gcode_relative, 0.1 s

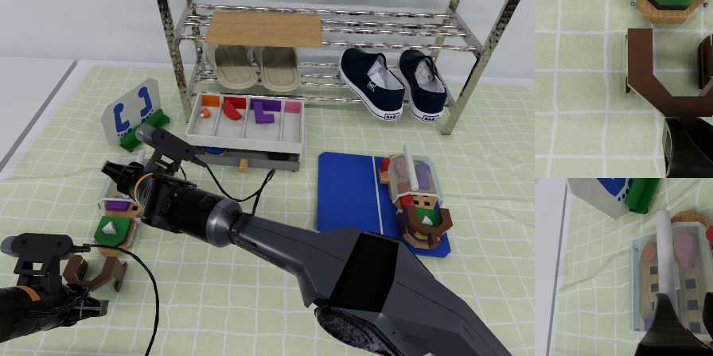R 370 259 88, 60 52 -60, 0 -76 -65, 25. L 164 305 46, 44 1 -90, 1 -100 0, 10. Camera -20 18 579, 64 1 -77, 5 -100 2

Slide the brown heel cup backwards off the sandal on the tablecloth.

T1 G91 G1 X6.9 Y-10.3 Z19.8 A-0.7 B-1.5 C-0.5 S26.8
T2 G91 G1 X0.0 Y0.0 Z0.0 A0.0 B0.0 C0.0 S0.0
